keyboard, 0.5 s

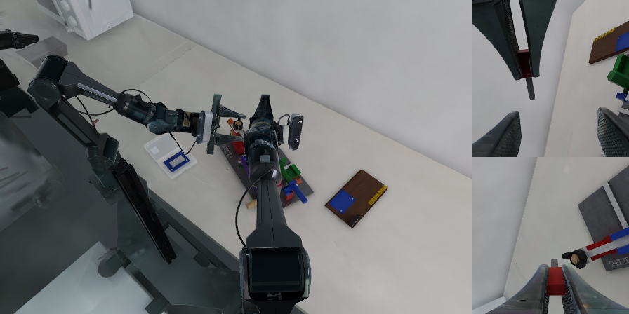R 73 623 559, 11 61 79, -7 79 -60, 11. L 7 653 571, 98 21 5, -14 81 -56, 59. Camera 907, 0 81 58, 100 0 0

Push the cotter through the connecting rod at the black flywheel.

R> d2 f38 s37 k9 q5 l3 x11 L> d7 f54 s27 i7 e8 j7
